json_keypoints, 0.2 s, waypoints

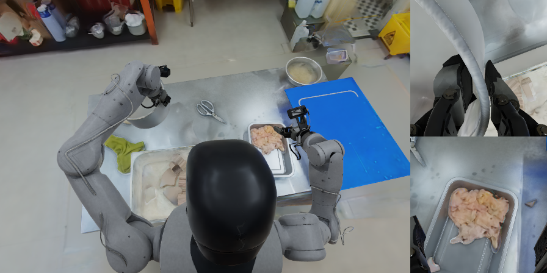R 455 -344 250, 79 22 -57, 27 -96 0, 121. L 549 194 312, 19 -11 -98, -30 -95 5, 8. Camera 11 32 1120, 42 -1 -91, -4 -100 -1
{"right": {"points": [359.8, -370.8, 317.8, 436.4, -276.7, 249.8, 473.7, -412.2, 249.7]}, "left": {"points": [525.8, 207.1, 428.6, 544.6, 180.6, 312.2, 552.9, 206.8, 310.9]}}

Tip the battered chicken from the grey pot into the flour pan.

{"left": {"points": [552.2, 214.6, 366.9, 572.4, 204.6, 248.6, 579.6, 223.2, 250.0]}}
